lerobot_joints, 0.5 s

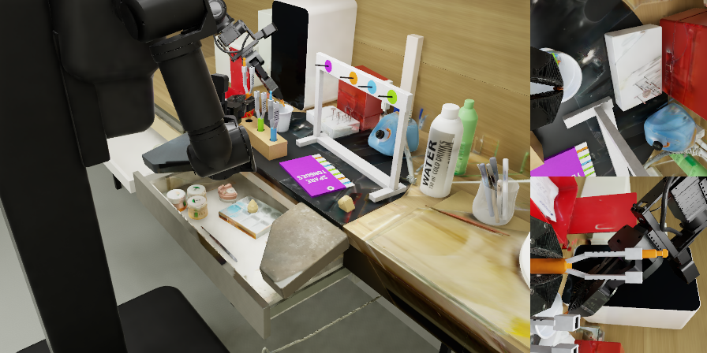R joints -14 -15 68 -91 -18 -8 -34, 424 154 130, 86 51 -7, 51 -86 -2, 18. L joints -48 44 -45 -84 78 61 -6, 535 137 112, 31 -61 -73, -46 -77 44, 5. Camera -380 -1075 737, 49 70 -52, 81 -58 -1
{"right_j1.pos": -14.3, "right_j2.pos": -14.7, "right_j3.pos": 67.9, "right_j4.pos": -90.6, "right_j5.pos": -17.8, "right_j6.pos": -7.7, "right_j7.pos": -34.3, "right_grip.pos": 19, "left_j1.pos": -47.8, "left_j2.pos": 44.4, "left_j3.pos": -44.6, "left_j4.pos": -83.9, "left_j5.pos": 78.3, "left_j6.pos": 60.7, "left_j7.pos": -6.3, "left_grip.pos": 5}

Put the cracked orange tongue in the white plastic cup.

{"right_j1.pos": -14.1, "right_j2.pos": -13.7, "right_j3.pos": 68.3, "right_j4.pos": -85.8, "right_j5.pos": -16.8, "right_j6.pos": -11.5, "right_j7.pos": -33.6, "right_grip.pos": 0, "left_j1.pos": -48.2, "left_j2.pos": 44.6, "left_j3.pos": -44.1, "left_j4.pos": -84.4, "left_j5.pos": 79.4, "left_j6.pos": 61.6, "left_j7.pos": -5.4, "left_grip.pos": 16}
